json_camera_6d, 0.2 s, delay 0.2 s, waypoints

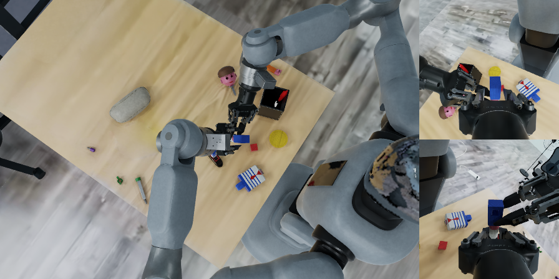R 79 -8 1142, -22 84 49, -90 3 -44, 22. L 91 -4 1102, 54 -4 84, 0 100 5, 43. Camera 1356, -1 -22 -97
{"right": {"position": [0.079, -0.008, 1.142], "rotation": [0.386, 0.540, -0.748, -0.896, 0.027, -0.443], "gripper": 0.022}, "left": {"position": [0.091, -0.004, 1.102], "rotation": [0.840, 0.029, -0.542, -0.003, 0.999, 0.049], "gripper": 0.043}}

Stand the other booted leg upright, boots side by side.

{"right": {"position": [0.078, -0.009, 1.140], "rotation": [0.390, 0.539, -0.746, -0.893, 0.025, -0.449], "gripper": 0.000}, "left": {"position": [0.058, 0.010, 1.086], "rotation": [0.832, -0.073, -0.550, 0.122, 0.991, 0.054], "gripper": 0.043}}
